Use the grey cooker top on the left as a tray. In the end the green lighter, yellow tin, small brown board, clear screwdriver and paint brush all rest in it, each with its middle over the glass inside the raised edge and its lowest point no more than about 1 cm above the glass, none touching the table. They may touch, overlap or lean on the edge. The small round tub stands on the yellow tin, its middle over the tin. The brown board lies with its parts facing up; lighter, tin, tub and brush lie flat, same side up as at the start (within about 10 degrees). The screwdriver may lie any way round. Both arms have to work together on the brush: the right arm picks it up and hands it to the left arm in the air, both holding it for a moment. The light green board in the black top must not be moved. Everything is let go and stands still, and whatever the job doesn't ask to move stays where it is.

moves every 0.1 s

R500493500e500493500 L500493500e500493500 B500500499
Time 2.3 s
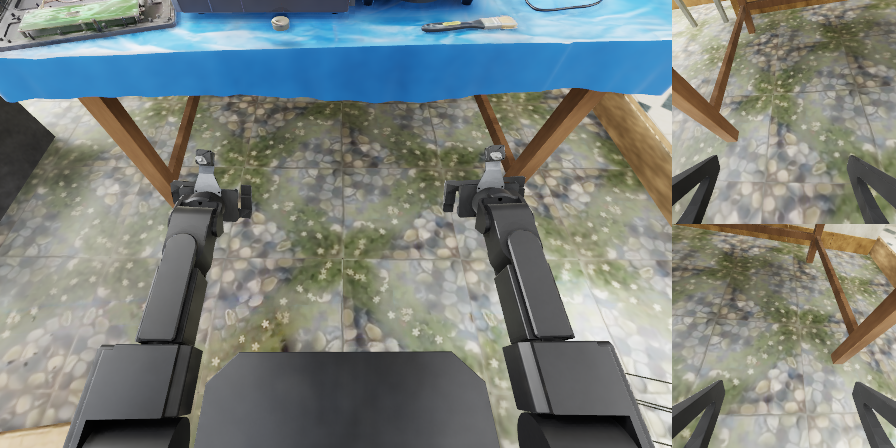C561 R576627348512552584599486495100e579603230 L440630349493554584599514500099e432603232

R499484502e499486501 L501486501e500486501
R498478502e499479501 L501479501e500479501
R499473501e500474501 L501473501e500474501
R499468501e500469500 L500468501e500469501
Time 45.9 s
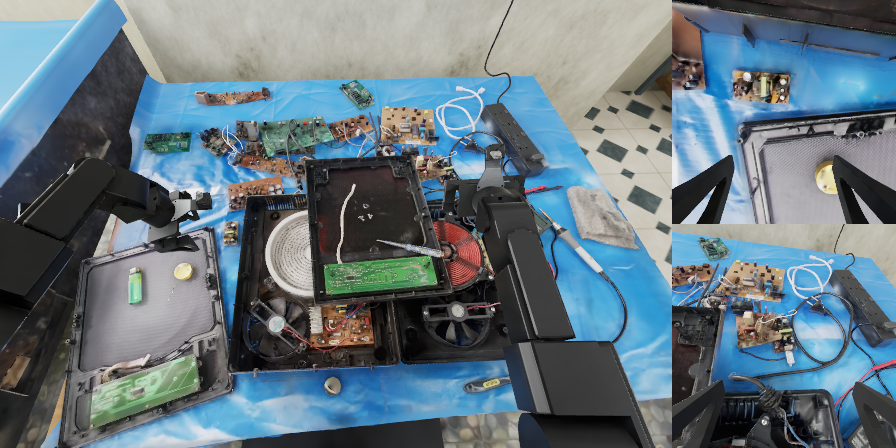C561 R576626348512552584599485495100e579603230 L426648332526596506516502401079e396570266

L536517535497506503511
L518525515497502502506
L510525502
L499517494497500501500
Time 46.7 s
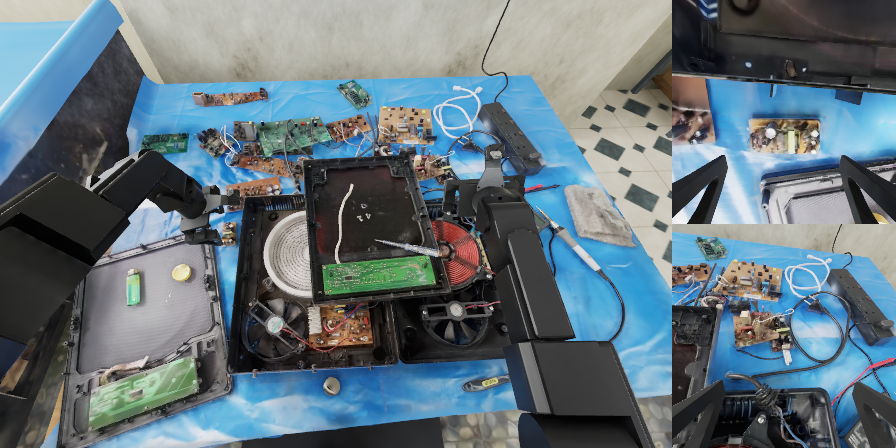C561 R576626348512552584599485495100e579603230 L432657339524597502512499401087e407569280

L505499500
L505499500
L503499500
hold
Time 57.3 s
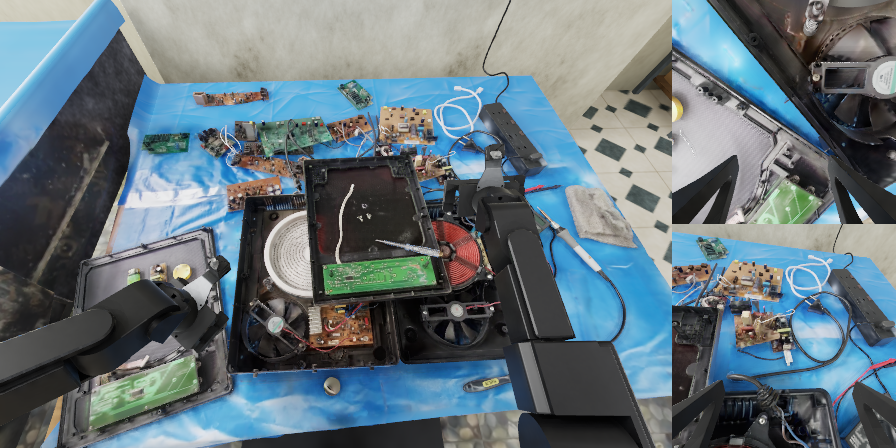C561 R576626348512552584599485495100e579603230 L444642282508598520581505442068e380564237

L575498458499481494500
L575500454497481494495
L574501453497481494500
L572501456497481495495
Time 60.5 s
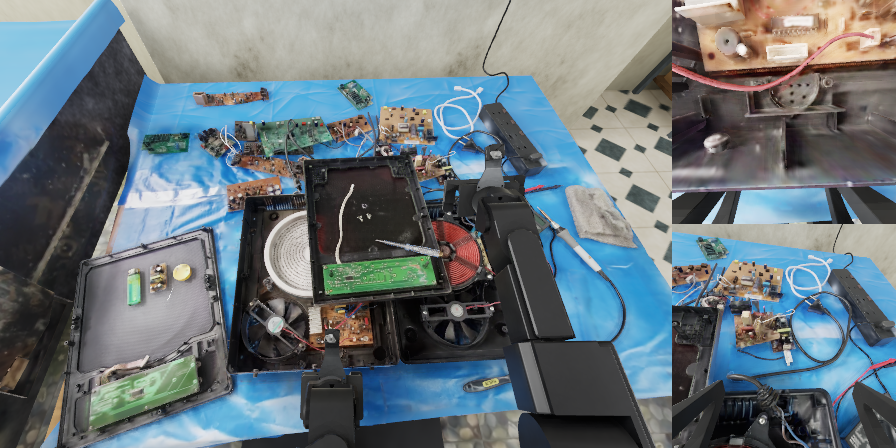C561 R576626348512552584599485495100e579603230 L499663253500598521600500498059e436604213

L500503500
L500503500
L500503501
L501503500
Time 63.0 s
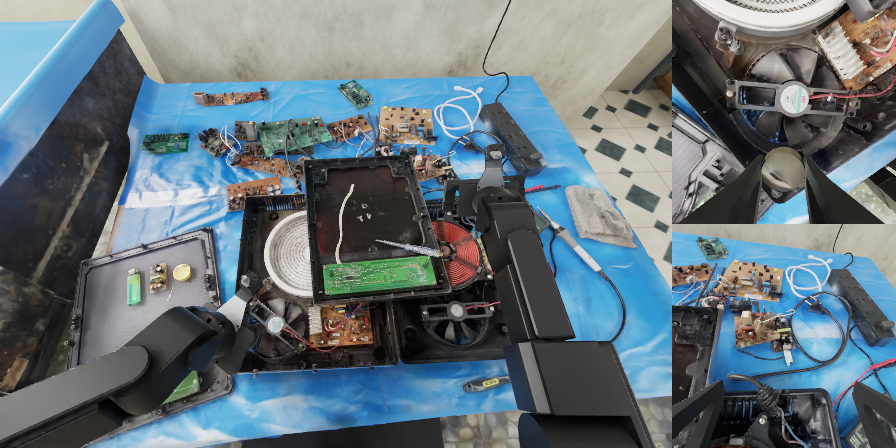C561 R576626348512552584599485495100e579603230 L459640275522596517581492442031e384570235

L432496544505518503490
L430497545505518504490
L430498545505517504490
L429498545504516504490
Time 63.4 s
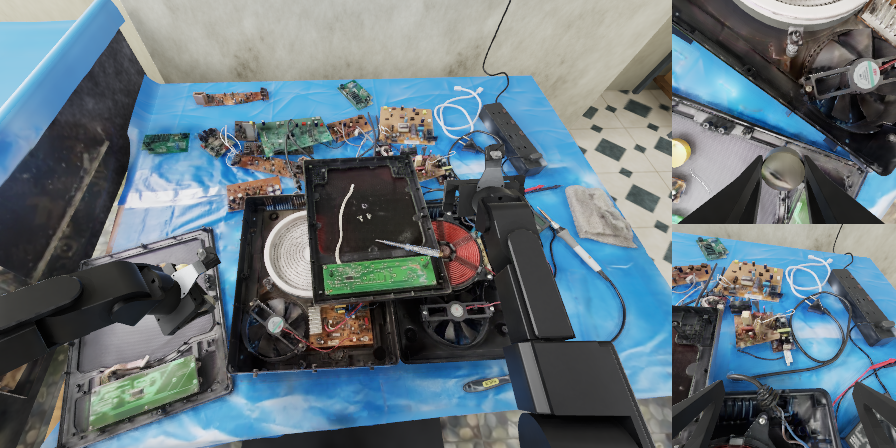C561 R576626348512552584599485495100e579603230 L438640290530594514559494419031e374552242

L429498544503516504490
L429499544503516504490
L429500542503515503490
L443515535502511503490
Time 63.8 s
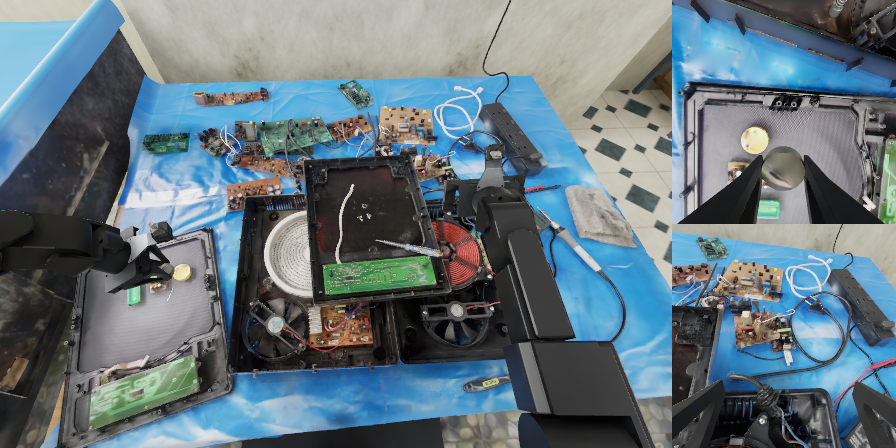C561 R576626348512552584599485495100e579603230 L414639306533594511534499406031e373546250

L460528530501508503490
L491533515498505500490
L502528507
L500513502
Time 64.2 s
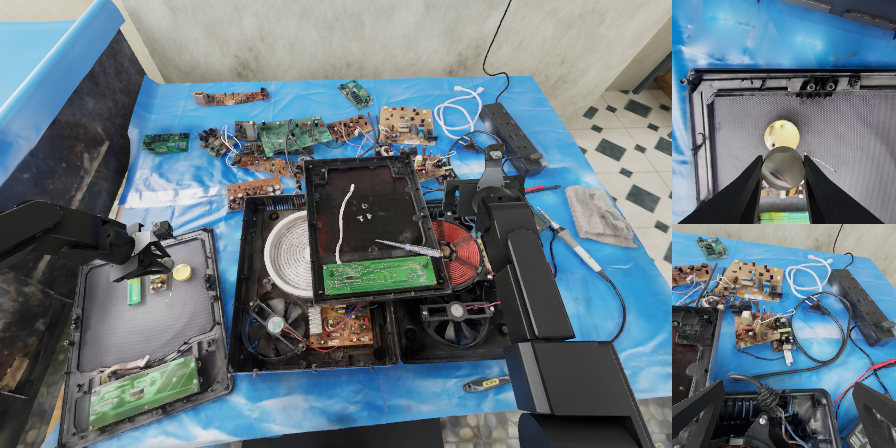C561 R576626348512552584599485495100e579603230 L411650312535593508528498404031e379552257

L496504500
L495499500
L495499500
L496498500
L496498500
L497498501
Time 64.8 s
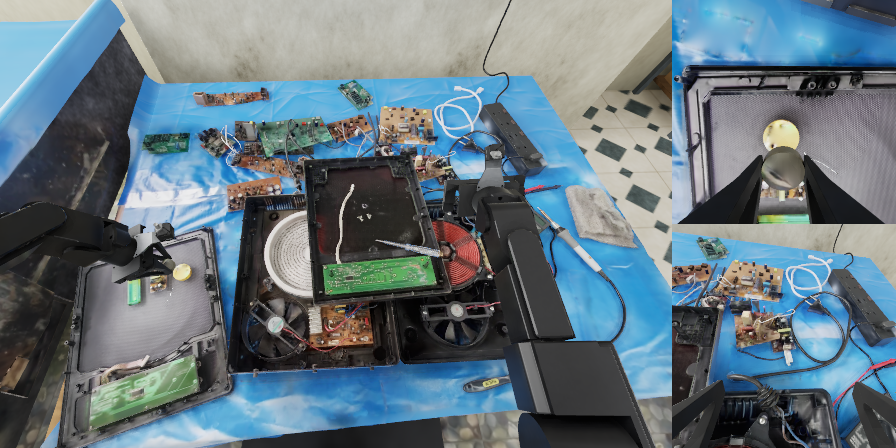C561 R576626348512552584599485495100e579603230 L411651312534594508528498404031e379552258

L498498501
L498499500
L498499500
L498499500
L498498500
L498499500
L498499500
L498499500
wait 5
L501504500499500503490
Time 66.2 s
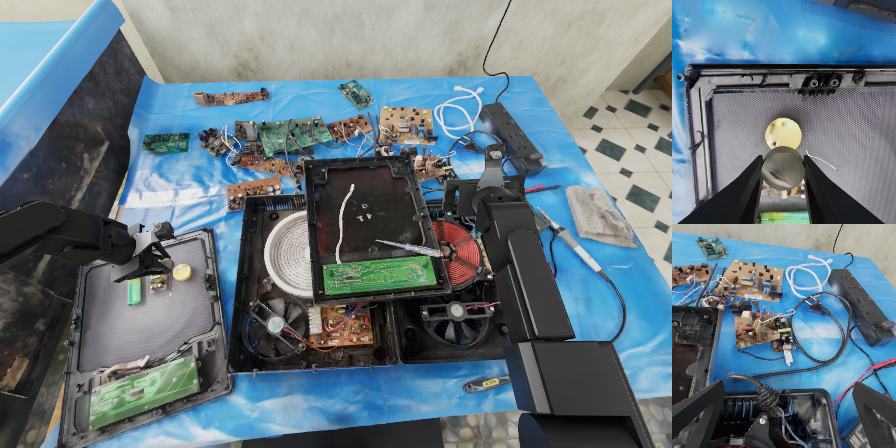C561 R576626348512552584599485495100e579603230 L410651312532594508528498404031e379552258

L503509501499500506490
L509512502498500506490
L516514502497501505490
L519513503498501502490
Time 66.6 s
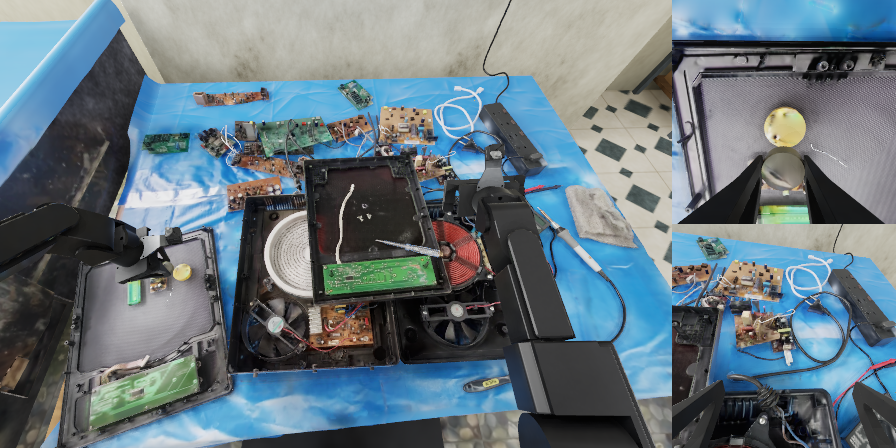C561 R576626348512552584599485495100e579603230 L409655312522598505528499404031e381554260

L515511504499500501490
L509508502
L509506501
L510506501
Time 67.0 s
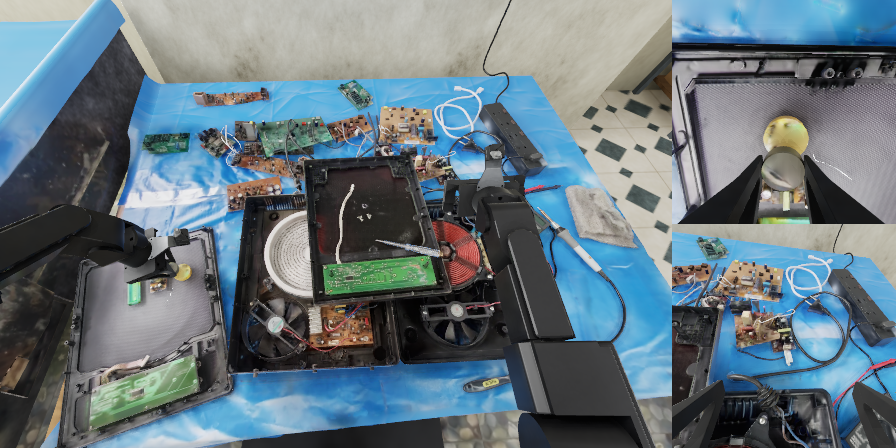C561 R576626348512552584599485495100e579603230 L409658313519598505529499404031e383556261

L510506501
L511506501
L510506501
L509504501
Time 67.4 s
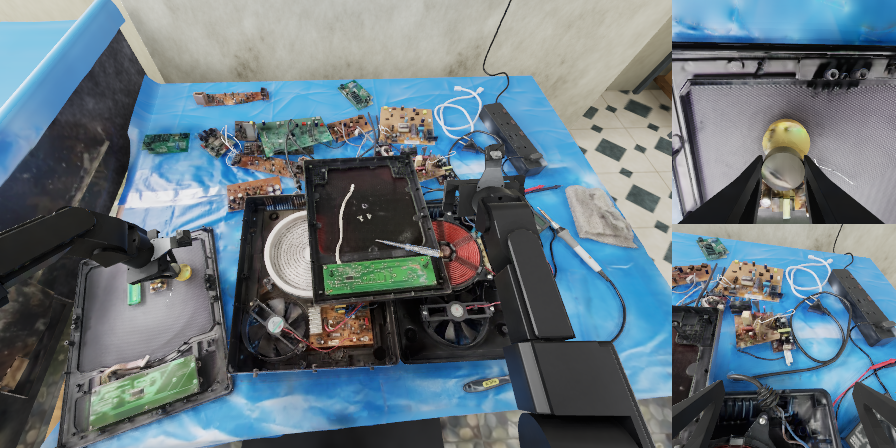C561 R576626348512552584599485495100e579603230 L410659313519598505529499404031e384557262

L510503501
L509502501
L509502501
L510502501
L510501501
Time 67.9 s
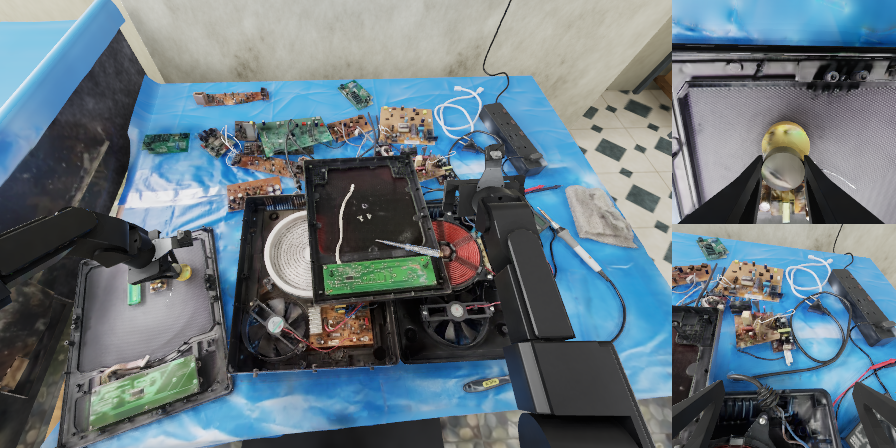C561 R576626348512552584599485495100e579603230 L411660313520598505529498404031e384558262

L508501501
L504500500
hold
hold
hold
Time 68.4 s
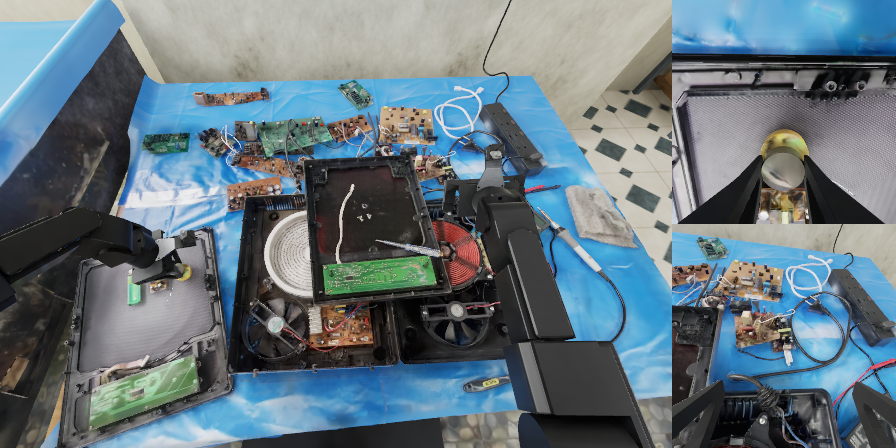C561 R576626348512552584599485495100e579603230 L412660313520598504529498404031e385558262

L501499500500500500518
L501499500500500500518
L501499500500500500514
hold
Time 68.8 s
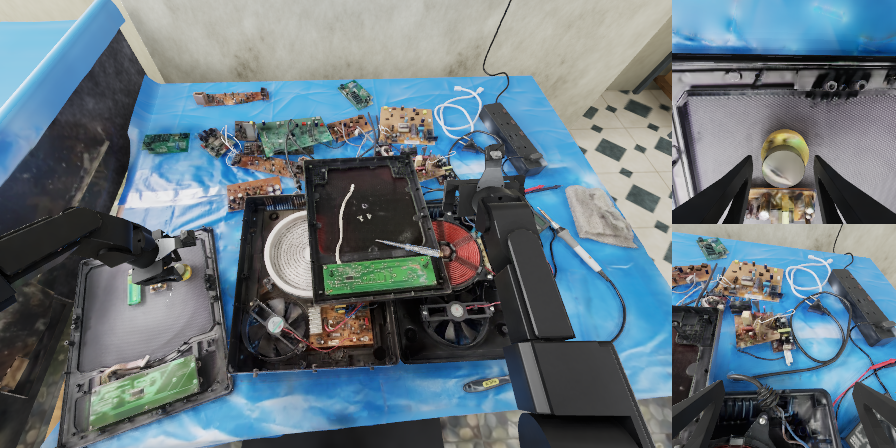C561 R576626348512552584599485495100e580603229 L412660313520598505529498404047e384558262

hold
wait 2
R499501479495491496494 L500486500
R499504457491483492494 L500472500
R509501438490479487489 L500449502
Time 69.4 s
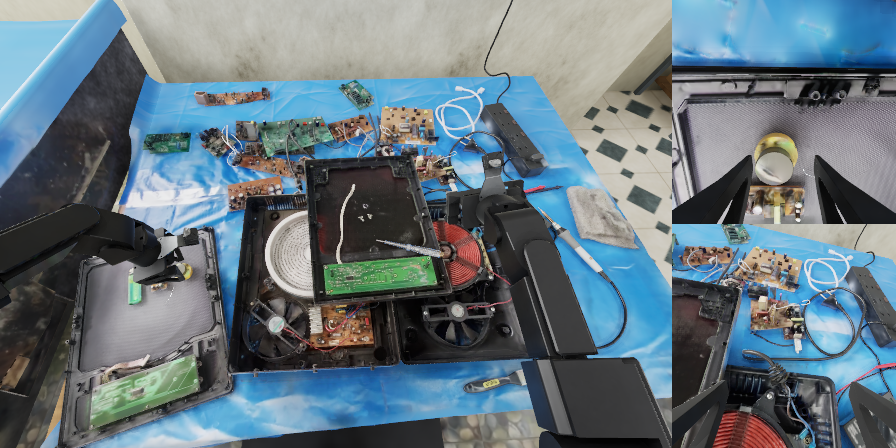C561 R575627338502559581597480512092e586601223 L414655312520598502529496404047e383556261

R507505430487476485492 L493433504
R499500433489474486488 L508429508504504500500
R497497435489474487492 L524431511504506499500
R498500433488474487489 L547447512504509497500
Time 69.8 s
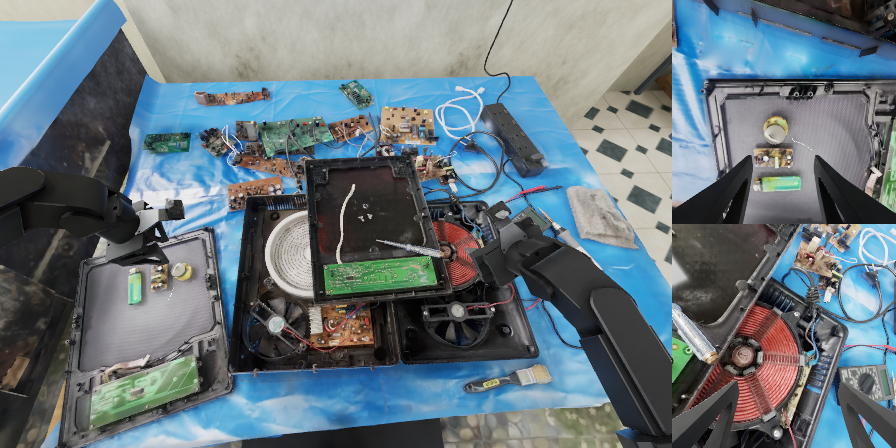C561 R575630311488574566581469549075e606589207 L419631313520598501526496403047e377547258

R499501433488474487493 L557461512504511497500
R498502432487474487488 L568478509502511495494
R497502432487473487492 L575490510502512495494
R496502431487473488488 L575498505500512496494
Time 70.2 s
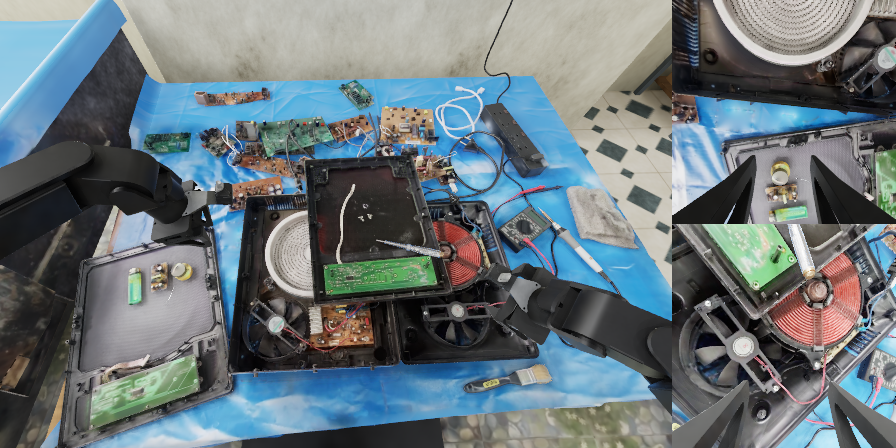C561 R574632285482588544552470580059e621574199 L445624316524597500512497401041e383551266

R497503430487473488492 L571498506501512497500
R497503430486473487489 L569497507501511496500
R497503431486474488493 L569497507500511496500
R495513445490476489489 L567498507500510497495
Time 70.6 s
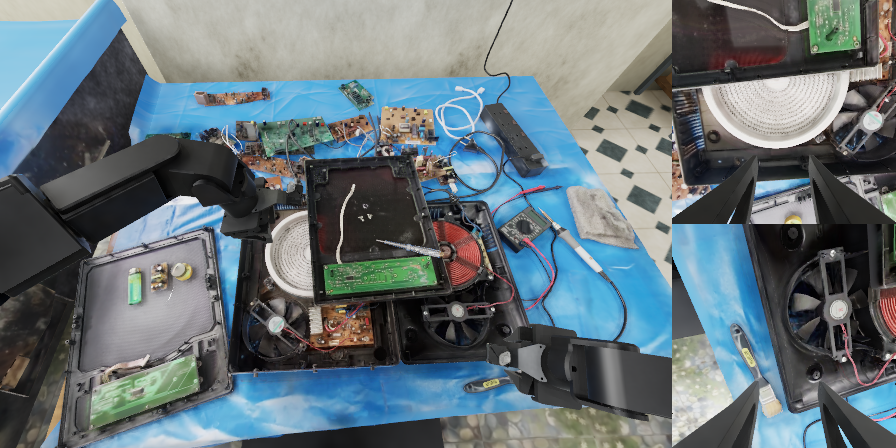C561 R574635262486596523519479596045e630563198 L470624317528596497497498400039e396559277

R495525455491478489493 L566499509500510498495
R493533476494485492493 L564500509500510498495
R494537494497492494500 L564501510500509498500
R496536506499496496495 L563502510500509499500
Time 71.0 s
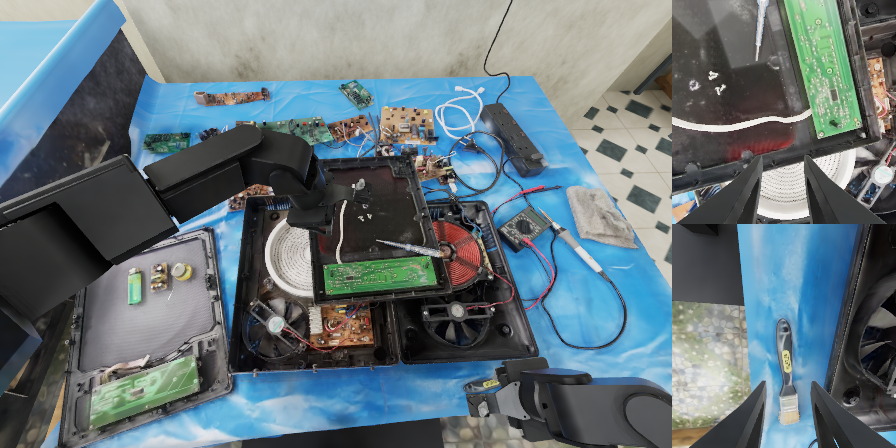C561 R572646250496599513493487599034e628567201 L498624319531595492482498402032e417565290

R498532504499496496500 L563502510500509499500
R501520501499497496500 L561505510500509499495
R500508501 L557509509500508499495
R501501502 L540523506500504500500
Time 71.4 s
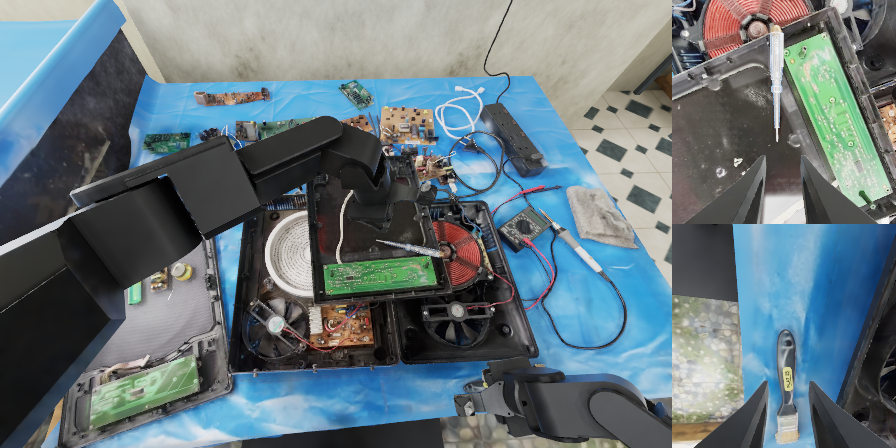C561 R571654250499599512488488599031e625572203 L528626321534593488467500406027e443565299

R501501502 L526533503
R501501502 L510535499498499503500
R501501502 L504533497498499503500
R501501502 L501521495
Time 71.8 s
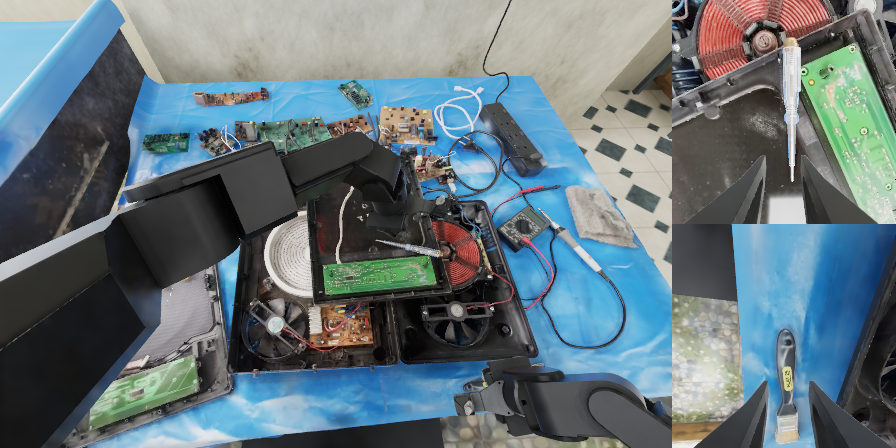C561 R571654251499599513488487598031e625572204 L534637322533594489466501406027e454566300

L497510495
L496504498
L496503499
L496503499
L496503499
L497503499
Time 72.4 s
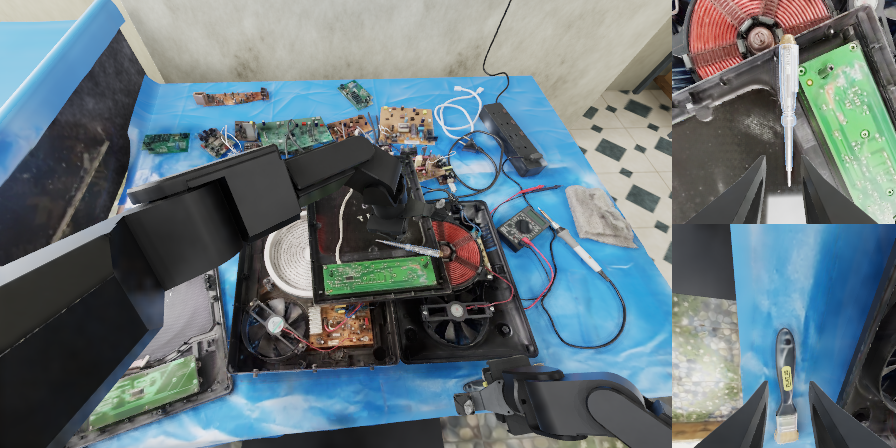C561 R571655251499599512488488598031e625572204 L534638321532594488466500406027e455566299

L498502498
L498501499
hold
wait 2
R500503500 L499504500
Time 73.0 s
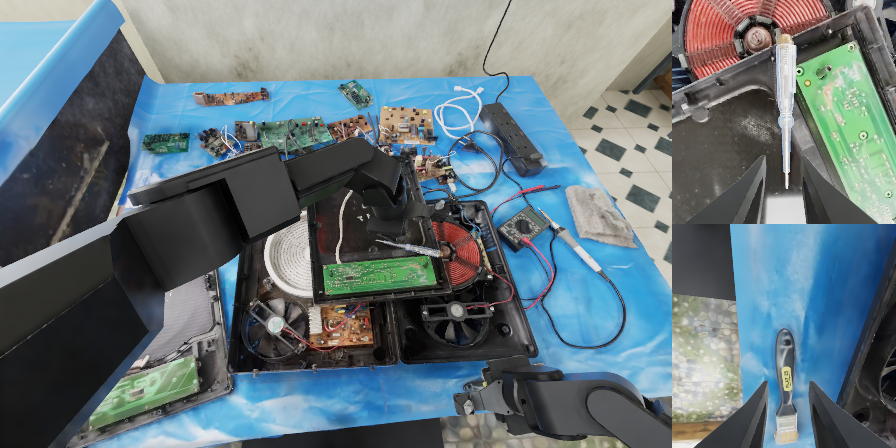C561 R571655251499599513488487598031e624572204 L534638321533594488466499406027e455567299

R500508500 L499509500
R500511499 L498512499500499501500
R500512500499500500500 L500512498
R500511500 L503509498
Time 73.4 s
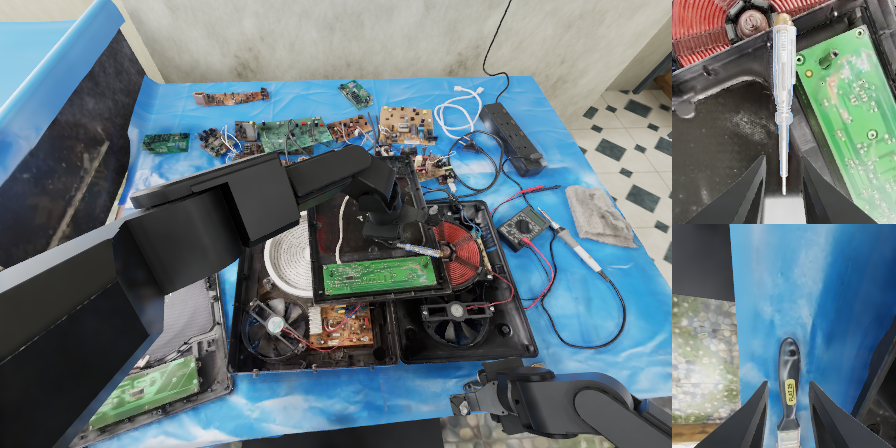C561 R571659251499599512487488598031e623574205 L533643321532594488467499406027e455568299

R501510501500499500500 L504506498
R501508499 L507502498
R501506499 L507502497
R501504501 L506502498
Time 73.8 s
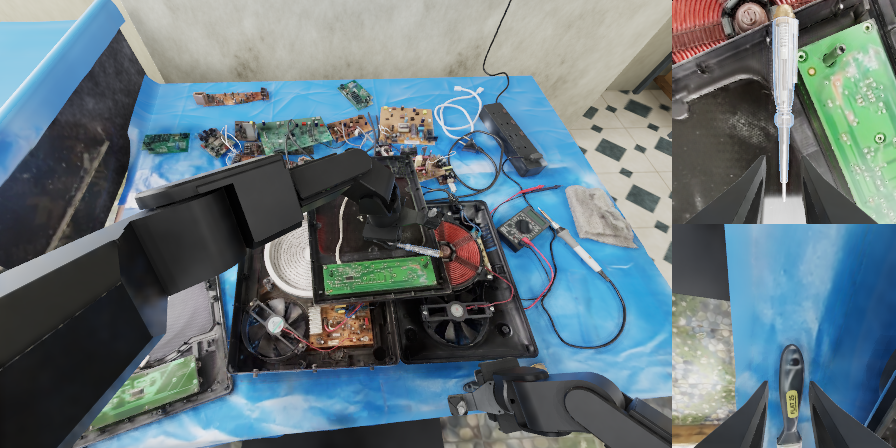C561 R571663251499599511486488598031e623575206 L533645321532594488468499405027e456568298

R499503501 L506502498
R501503501 L506502498
R500503500 L506502498
R500503500 L506500498
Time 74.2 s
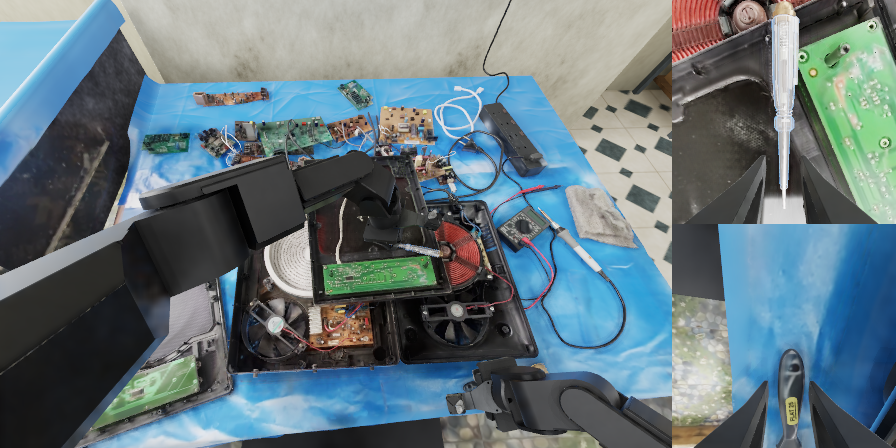C561 R571664251499599512486488598031e622575206 L533646321532594488468499405027e457568298

R500502500 L505499498
L505498498
L505498498
R500499501500501500469 L506498498500500499473
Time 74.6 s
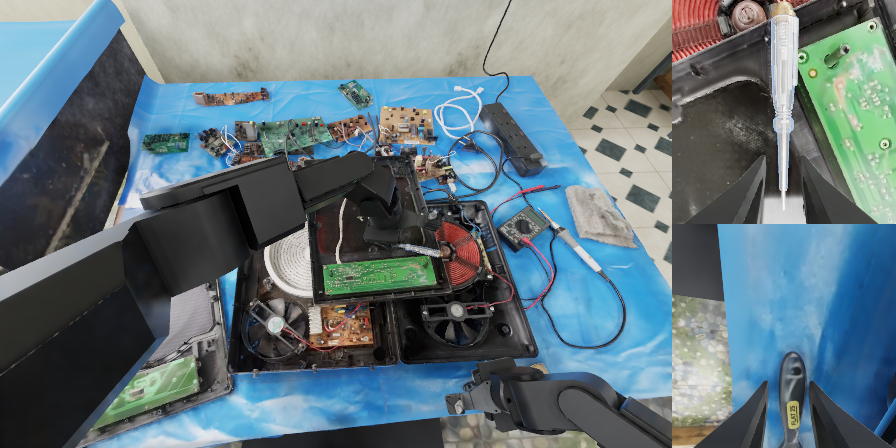C561 R571665251499599511486489598026e622576206 L534646320532594488468499405019e457568298

R500499501500500500469 L505498498500500499473
R500499501500500500481 L503498499500500500489
R500499501500501500482 L502499500500500500495
R500499499500500500482 L502498500500500499495
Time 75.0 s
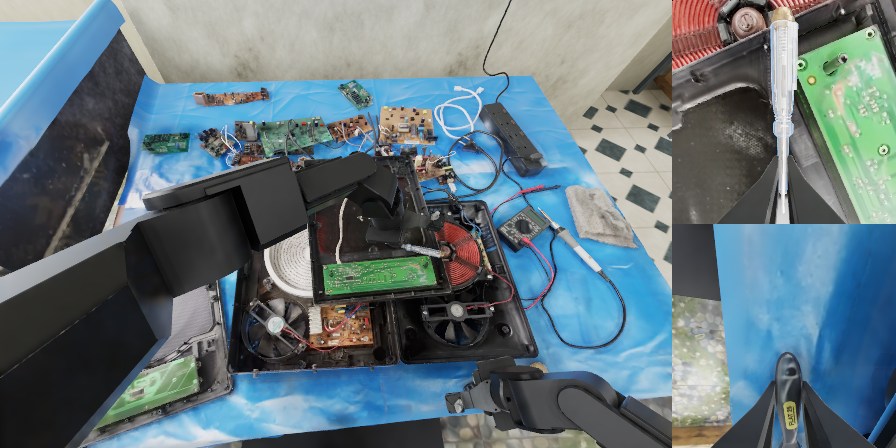C561 R571665251499599512486488598020e622576206 L535646320532594487467499406006e458568298

L501499500500500500495
R500487498 L500489504
R501475496 L502479507
R499458497501501503490 L496459508501499499495
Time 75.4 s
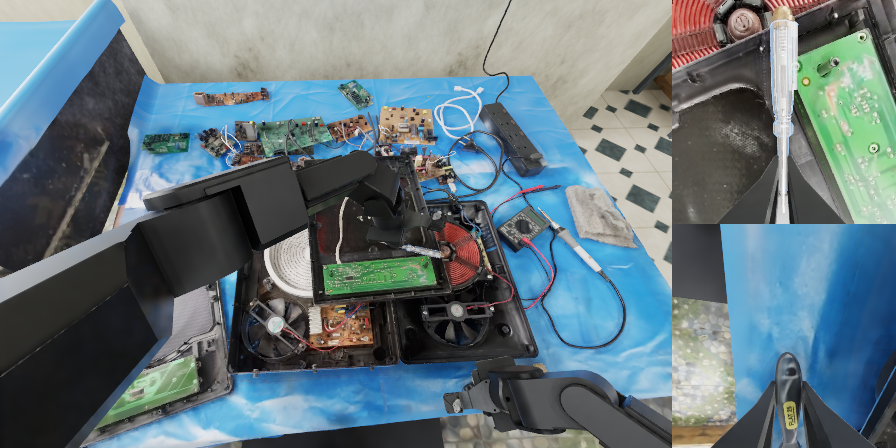C561 R569660251498599511488489599020e623574206 L535643318530594485468495405006e456568298

R504447499502502503490 L490442507502498498495
R508442506503510509490 L463456504504495498495
R504439515505519517490 L440478497503492499495e428501486
R507444524505524516490 L428493485501492500495e424503477
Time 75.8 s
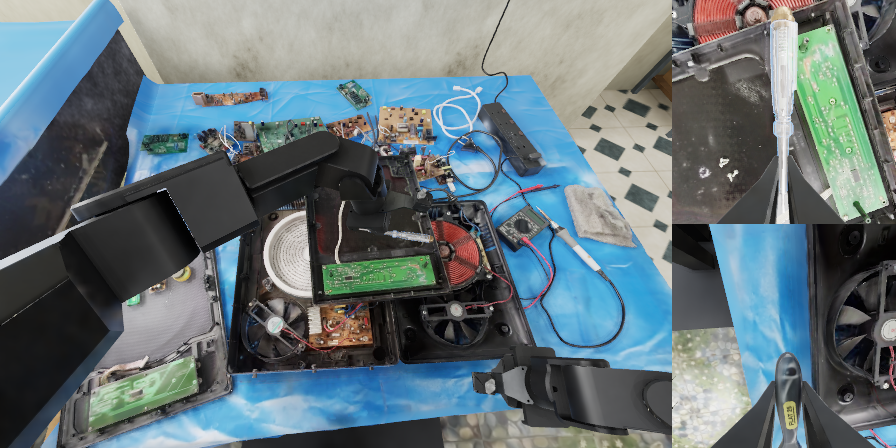C561 R570640255482597515513488598020e629565200 L519630318531595490476498403006e437568295

R502451526502526516490 L428499480501493502495
R491463534501528514490 L436495479500493500495
R483473535500529512490 L437492483501492500495
R468481540499530514490 L433493484501491501495
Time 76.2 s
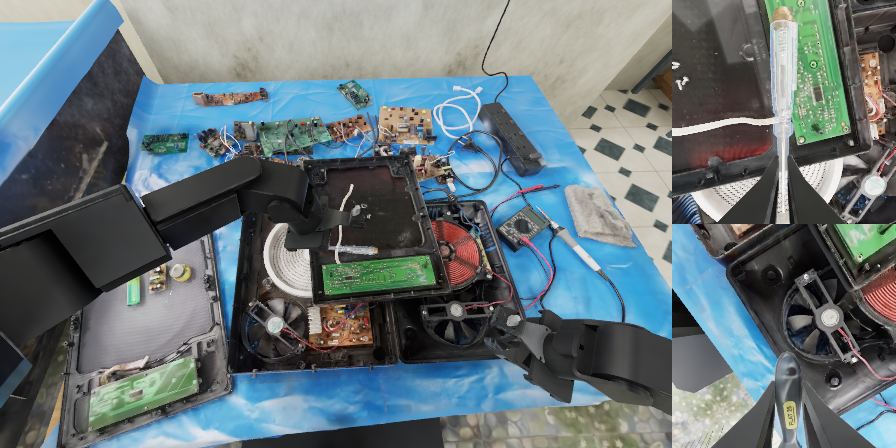C561 R566629266473594521556498583020e625567196 L492631311529595494488497401006e411568283

R464482549499531513490 L432494483501492501495
R464483552499531512490 L433494483501492501495
R462486547498530513490 L433494484501491501495
R462487545497531513490 L431495484501491502495
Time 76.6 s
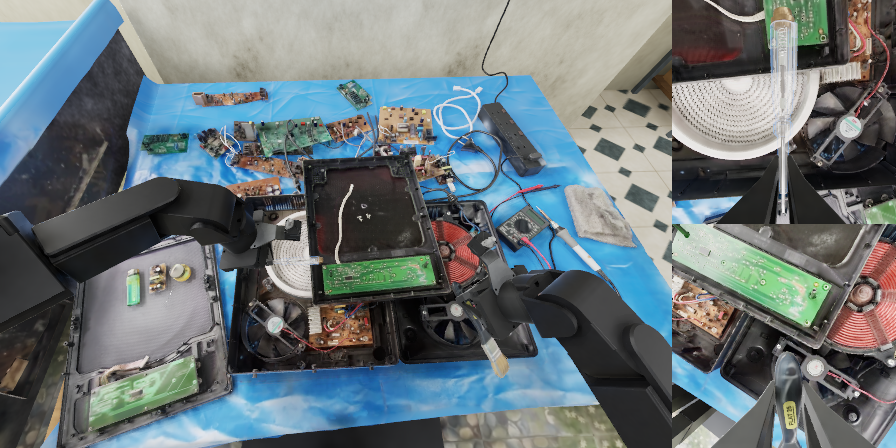C561 R554624286471590531588512547020e604589202 L466631304529596496499496400006e391561268

R464489546496531512490 L430495484501491503495
R462491545496530513490e439533535 L430494485501491503495
R463492545496530513490e441525539 L430495485501491503495
R465492543495529511490 L429495484501491503495
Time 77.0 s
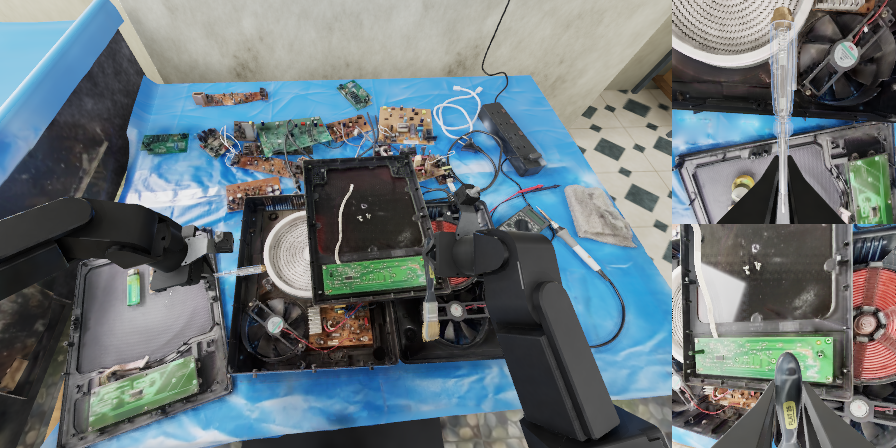C561 R542621305474588540596529500020e578603216 L440631297527596500512497401006e376549254

R462493543494530513490 L429495483501491503495
R462493539495526512490 L430497485501491504495
R471495534495523509490e461499539 L430500486500490504495
R486499518497512505490e496497526 L440513488500491504495
